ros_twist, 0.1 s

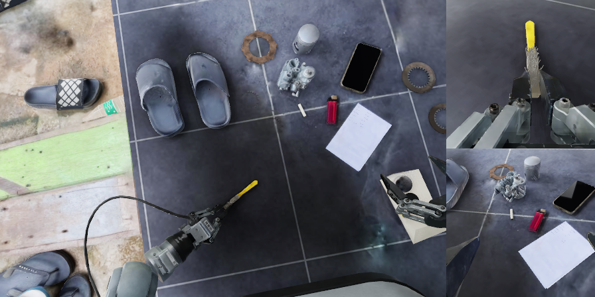R 290 -207 234, 79 12 -60, 15 -99 0, 101. L 264 140 15, 40 -79 -47, -89 -45 0, 10. Camera 323 139 714, 14 -2 -99, -19 -98 -1

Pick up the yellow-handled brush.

right_twist: {linear: {x: 0.000, y: 0.000, z: 0.000}, angular: {x: 0.00, y: 0.00, z: 0.00}}
right_gripper: {position: 0.101}
left_twist: {linear: {x: 0.002, y: 0.003, z: 0.016}, angular: {x: -0.01, y: -0.03, z: 0.00}}
left_gripper: {position: 0.000}
